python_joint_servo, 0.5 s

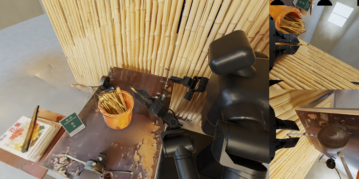R joints 69 -24 12 -144 124 45 43, 220 -370 136, 73 -51 -46, 66 34 67, 28. L joints 2 46 -44 -144 47 -3 38, 392 11 308, 89 -46 -2, -40 -80 45, 8. Camera 251 476 840, 22 -66 -72, -95 -32 0
right.servo_j([1.209, -0.420, 0.217, -2.510, 2.169, 0.792, 0.754])
right.gripper.move(0.028)
left.servo_j([0.034, 0.797, -0.777, -2.512, 0.814, -0.048, 0.662])
left.gripper.move(0.008)

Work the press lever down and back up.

left.servo_j([-0.181, 0.608, -0.724, -2.487, 0.780, 0.257, 0.886])
left.gripper.move(0.000)
